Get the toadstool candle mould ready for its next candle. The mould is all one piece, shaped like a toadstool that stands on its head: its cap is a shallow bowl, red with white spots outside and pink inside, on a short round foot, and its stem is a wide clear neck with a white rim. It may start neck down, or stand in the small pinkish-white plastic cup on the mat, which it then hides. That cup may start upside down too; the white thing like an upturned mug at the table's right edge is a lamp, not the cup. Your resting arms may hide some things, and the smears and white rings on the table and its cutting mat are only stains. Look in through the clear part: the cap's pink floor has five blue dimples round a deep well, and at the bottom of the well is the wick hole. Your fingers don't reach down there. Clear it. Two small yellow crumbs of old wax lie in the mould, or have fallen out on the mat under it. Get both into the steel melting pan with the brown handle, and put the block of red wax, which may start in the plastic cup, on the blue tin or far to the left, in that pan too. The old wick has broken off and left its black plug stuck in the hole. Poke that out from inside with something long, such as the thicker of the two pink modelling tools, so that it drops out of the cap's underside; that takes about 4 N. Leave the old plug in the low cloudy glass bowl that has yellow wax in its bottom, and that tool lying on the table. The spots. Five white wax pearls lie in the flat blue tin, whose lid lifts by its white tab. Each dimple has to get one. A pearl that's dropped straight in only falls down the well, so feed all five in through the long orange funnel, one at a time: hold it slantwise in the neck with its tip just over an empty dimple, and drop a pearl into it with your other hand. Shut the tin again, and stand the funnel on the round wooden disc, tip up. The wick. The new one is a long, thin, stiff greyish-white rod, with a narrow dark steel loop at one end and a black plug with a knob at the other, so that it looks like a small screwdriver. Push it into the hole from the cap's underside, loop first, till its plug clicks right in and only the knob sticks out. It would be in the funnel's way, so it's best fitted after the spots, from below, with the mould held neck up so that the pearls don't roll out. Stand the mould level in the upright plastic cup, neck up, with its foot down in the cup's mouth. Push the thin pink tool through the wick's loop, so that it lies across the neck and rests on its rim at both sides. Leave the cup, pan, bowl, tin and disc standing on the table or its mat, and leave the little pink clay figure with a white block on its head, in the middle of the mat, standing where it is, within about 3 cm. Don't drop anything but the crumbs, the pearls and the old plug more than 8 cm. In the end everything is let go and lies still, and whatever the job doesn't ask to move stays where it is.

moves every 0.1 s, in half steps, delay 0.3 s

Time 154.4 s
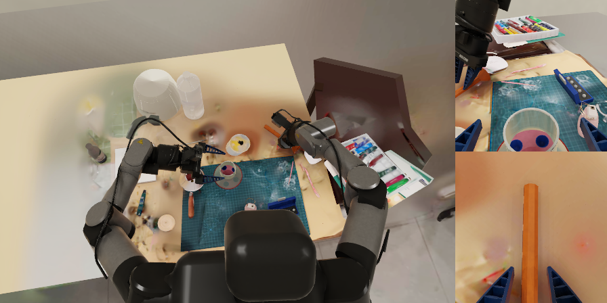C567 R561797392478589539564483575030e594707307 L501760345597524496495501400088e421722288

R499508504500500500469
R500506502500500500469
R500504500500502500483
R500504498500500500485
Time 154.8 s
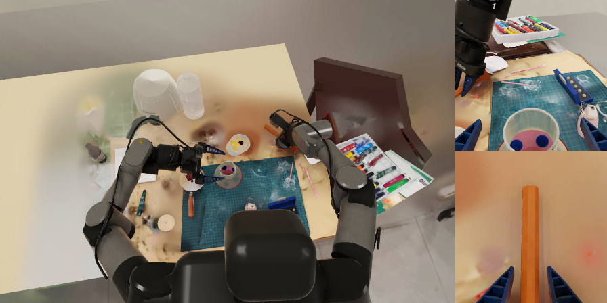C567 R560801394478589539564483575024e588711308 L501760345597524496495501400088e421722288

R501504496500498500485
R499502496500500500485
R499504496
R502504498
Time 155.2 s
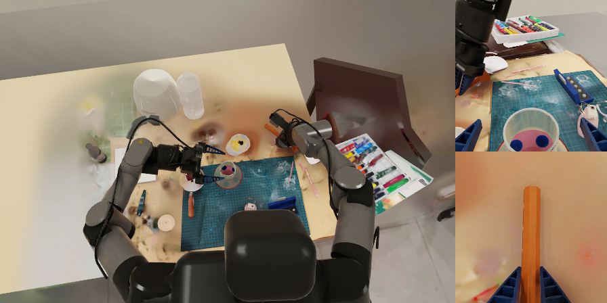C567 R560801395478589540564483575016e587711308 L501760345597524496495501400088e421722288

R502504498
R502504498
R502488498 L502496500504500501490
R503474496 L504494501508498503490
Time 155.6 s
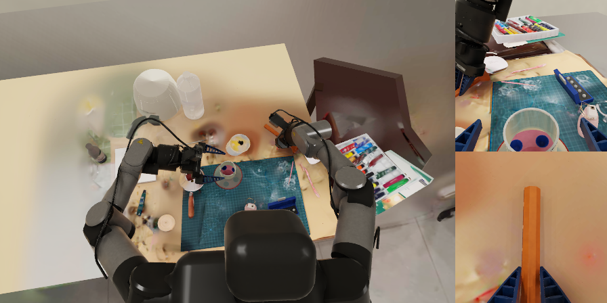C567 R559801394478589540564483575016e588711308 L501760345597524496495501400088e421722288

R502442498500500502490 L506488499515496505475
R500420498497502504490 L511482498522496504479
R488420490487512514490 L515476495529496507474
R474430477477522524490 L519472495533494508483
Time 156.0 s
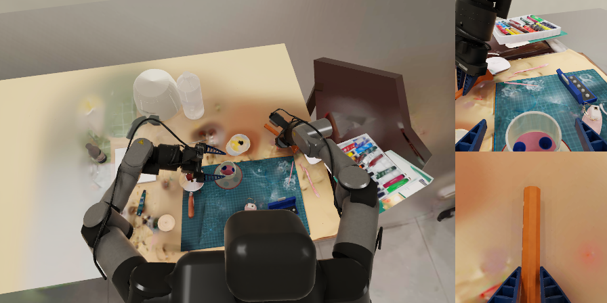C567 R559798393477589539565484574016e590709308 L502759346597526498497506400074e419721287

R463438467470528533490 L519468495535494508490
R460442463467534539490 L519468495537494509500
R462446463464536540490 L519466495537496509500
R462450461463534540490 L519468493535496508500
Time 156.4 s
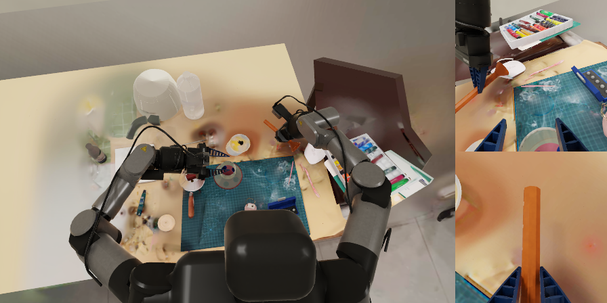C567 R555783389469590529574504567016e595701308 L505753346595530508500528404043e413719282

R462452461463536540490 L521468496537494509500
R463452459463536538490 L521468496537494509500
R461452457463536538490 L521470494535494508500e486490485
R461452457463534540490e541526473 L519470493535494508500e488486490
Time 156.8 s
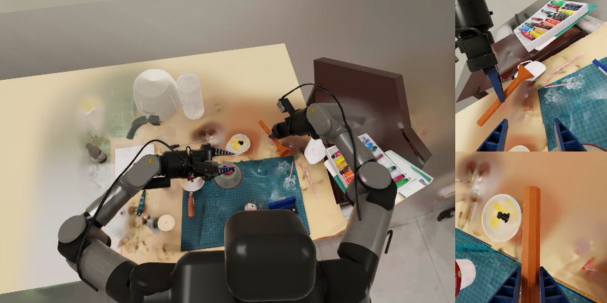C567 R545772380448584515581543539016e597700308 L510746345592532521501553415041e407716277

R463454457463534540490e545532465 L517472495532496506500
R461454455462536542490 L515478495525496506500
R461454455463534540490 L511486498517498505500
R464456453463534540490 L509490497511500504500
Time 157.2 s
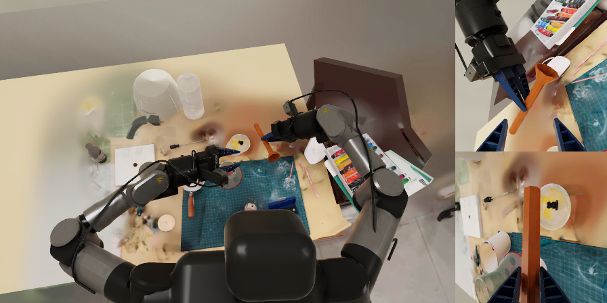C567 R536761371428569510569572501016e604702303 L514739345589529534502574433041e404712275

R463456455465534539490 L502496500
R466460453463532536490 L500500498
R474470465473522528490
R484484475485514518490
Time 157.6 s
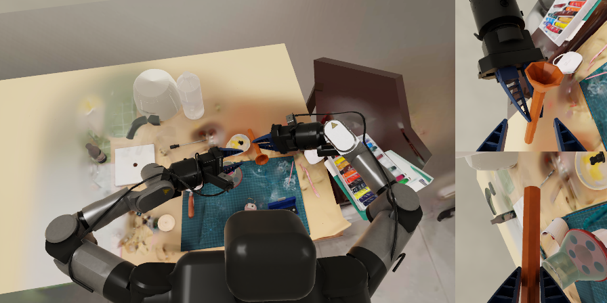C567 R526750362413547515539584464016e614707295 L516736345588528539501581441041e403707276

R496492489493508507490
R501500494
hold
hold
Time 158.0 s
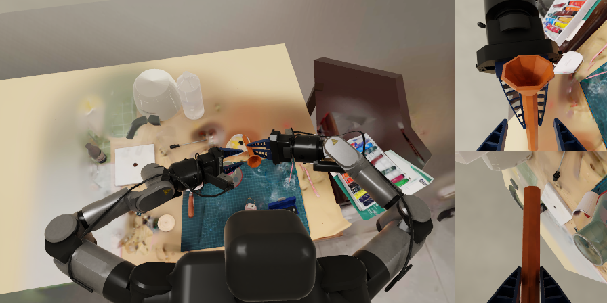C567 R521745356408534521517582445016e620709288 L516736345588528539500581442041e403707276

hold
L508502501
L515504505498500500500
L529504511496500499500
L536506514
L536508514
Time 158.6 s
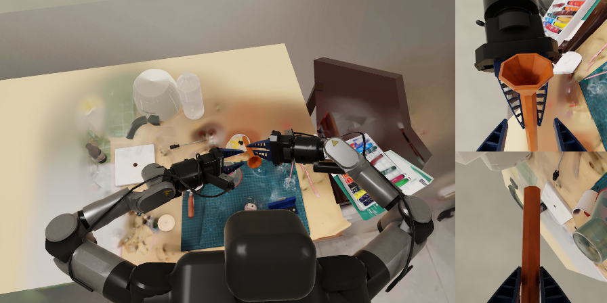C567 R521745356408534521517581444016e620709287 L517737345588528539500581441041e404707277

L532508514
L521504510
L511502506
L505502505498500500460
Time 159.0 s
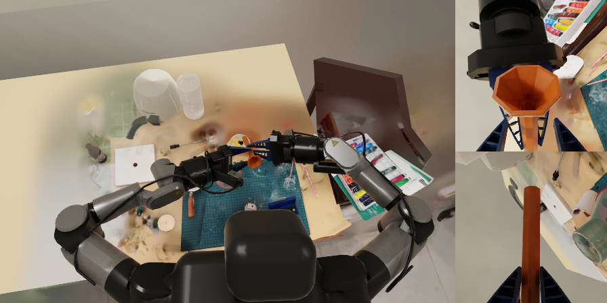C567 R521745356409534522517581444016e620709287 L524739347588528539501580440041e408708283

L504500503498500500460
L502500502500500500476
L502500502500500500486
L502500502500500500486
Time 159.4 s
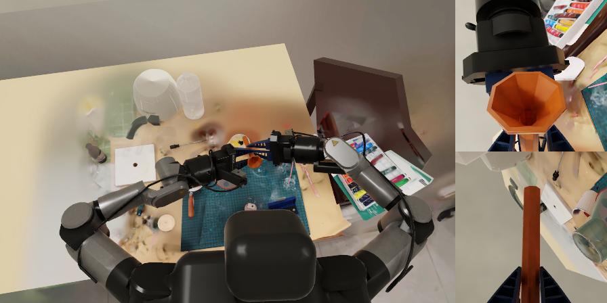C567 R521745356409534522517581444016e620709287 L526739348588528538501580439020e410710284

L500500500500500500486
hold
R500498500500500502525
R500498500500500502525
R500500500500500500519
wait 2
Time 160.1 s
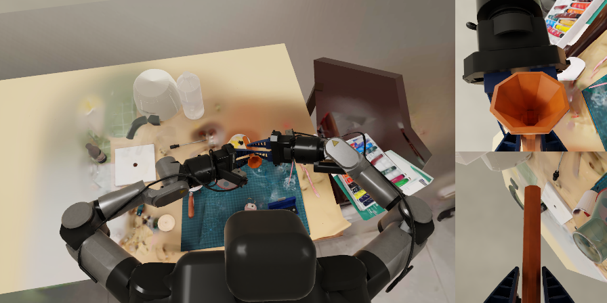C567 R521744356408534522517581444029e620709287 L526739348588528538501580439016e410710285

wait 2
R513496498
R525492496
R543490485505496495493
R555492475510490492493
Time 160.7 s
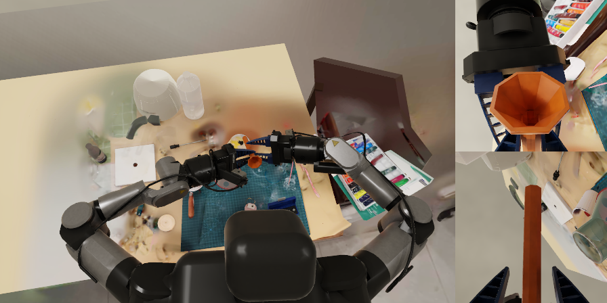C567 R522744356408534522517581444040e621708287 L526739348588528538501580439016e410710285

R553506467520478481482 L492498486491500503490
R544522459527468472486 L485496471483500503490
R536530458530462469491 L470484442466502506490
R534538455532462469500 L458480417449502511490
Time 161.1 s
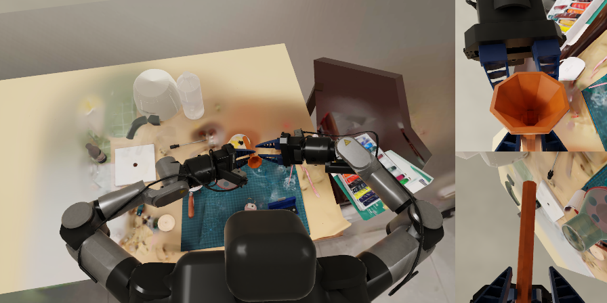C567 R530743351409538517525583451031e624705284 L526740348588530538500578438016e409709284

R532542455534462469500 L456486429456502510490
R533546451532460467500 L461500444464504508490
R531548451532460467500 L469526480479502506490
R531550453532460467500 L480542513491500503490
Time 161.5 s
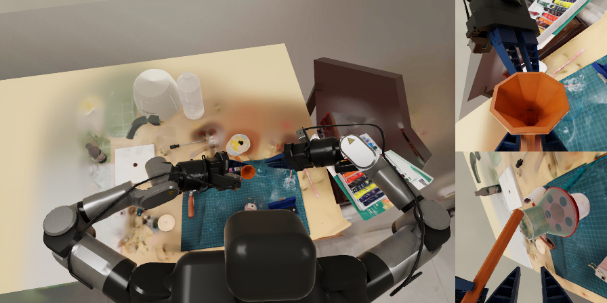C567 R538751342417555504554582482019e626701283 L519738334586544526496557418016e404700281

R531554451532458467500e508496487 L483556527e509552497
R531556449532458467500e509498485 L485560530e513558498
R529560448532460469500 L487554530
R531564449532460467500 L489548527
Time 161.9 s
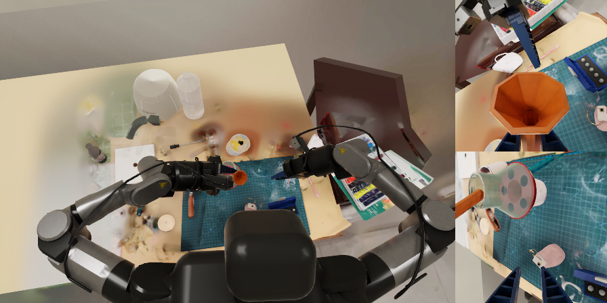C567 R545762332433575498573566521018e627697282 L513744331584551518492545411016e403700278

R532568447532460467500 L492536521
R530570444530458469500 L493526515
R530572444528460470500 L496516510
R527574448528462470500 L499510508
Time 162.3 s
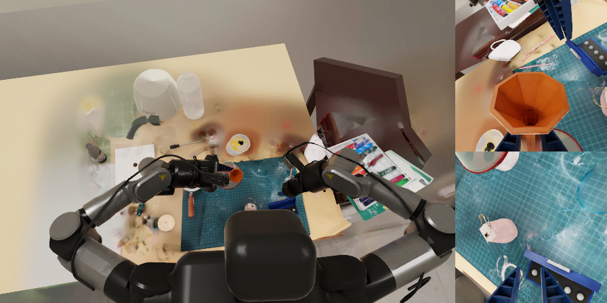C567 R552775323455589502574536557018e629696279 L510755337584551518492545411016e405709278

R518556456520472479500 L499504504
R507538463510482488500
R505520483503492494500
R498506489
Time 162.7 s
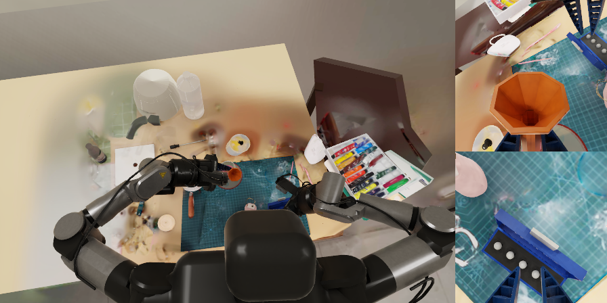C567 R558789315474595514559505580018e630699277 L509758338584551518492545411016e406712278

Re501510494
Re501510494
hold
hold
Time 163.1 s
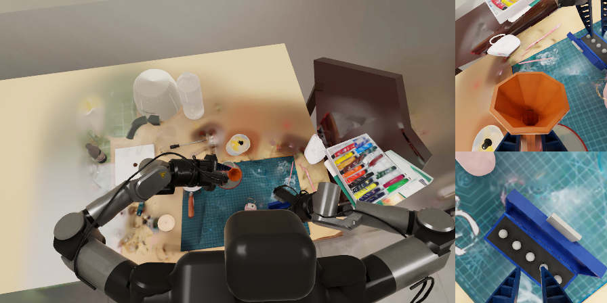C567 R559792311476596515555500584018e630701276 L509758338584551518493545411016e406712278

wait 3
R500506500
R498510500
R498510500
R498506500
